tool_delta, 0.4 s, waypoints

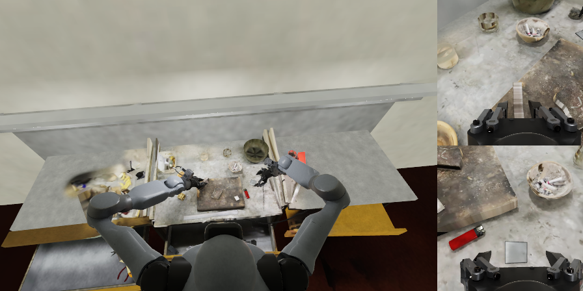R 215 1223 686, -48 86 15, 29 -1 96, 88. L -115 1188 660, 47 75 47, 71 0 -70, 34. Camera 1258, -2 78 63, 100 2 0

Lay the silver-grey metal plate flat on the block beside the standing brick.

R500500500500500500501 L496479427500500500501
